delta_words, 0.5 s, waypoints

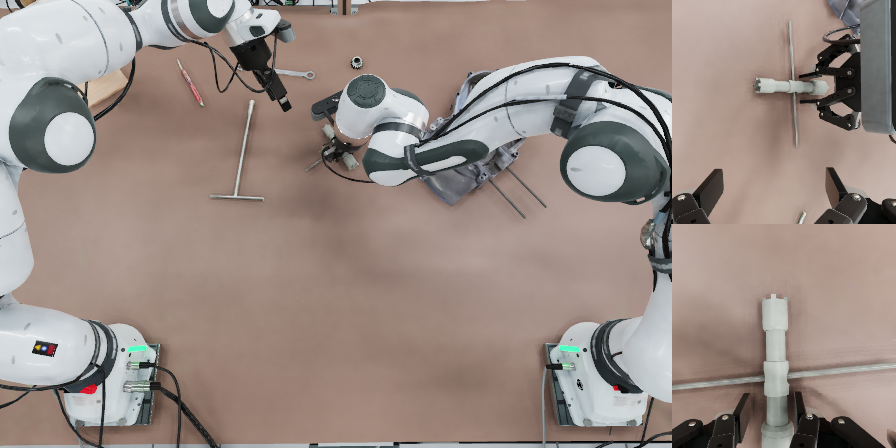R 2 1030 557, -12 98 17, 86 2 51, 42. L -145 911 626, 38 83 -41, 42 -55 -72, 89. Camera 1046, -2 94 33, 100 2 0

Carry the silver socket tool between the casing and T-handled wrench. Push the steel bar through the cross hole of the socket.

R right 19 up 75 near 28 tipaway 0 open 41 L right 1 up 1 tipaway 0
